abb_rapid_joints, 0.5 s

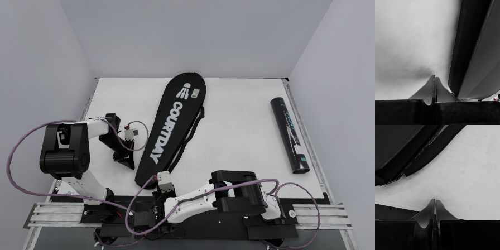R joints 94 122 77 -44 57 82, 82 79 22, 84 10 -54, 19 -97 12, 0. L joints 2 98 49 -49 26 11, 198 248 18, -9 -43 -90, -12 -89 44, 0. Camera -163 -7 854, 57 1 -82, 1 -100 -1
T_ROB_R: MoveAbsJ [93.6,121.7,77.0,-44.1,57.2,82.3], vmax, fine, tool0;
T_ROB_R: g_MoveTo 0.0;
T_ROB_L: MoveAbsJ [2.1,97.6,48.6,-48.9,25.6,11.5], vmax, fine, tool0;
T_ROB_L: g_MoveTo 0.0;

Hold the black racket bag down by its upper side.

T_ROB_R: MoveAbsJ [89.4,106.1,58.6,-15.8,45.4,53.4], vmax, fine, tool0;
